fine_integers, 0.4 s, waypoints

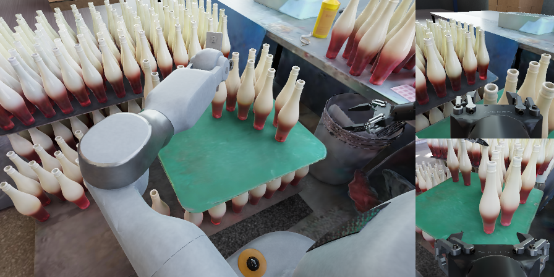R 304 -444 207, 75 32 -58, 39 -92 0, 102. L 731 -247 271, 64 -63 -44, -70 -72 0, 59. Camera 107 237 705, 56 -38 -74, -56 -83 0
30408,-44401,20675,-25797,-5286,-13387,10180,73133,-24717,27076,21990,-8879,13713,5902

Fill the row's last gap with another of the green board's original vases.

30408,-44401,20675,-25797,-5286,-13387,10180,73832,-25355,26229,22015,-8872,13705,5974
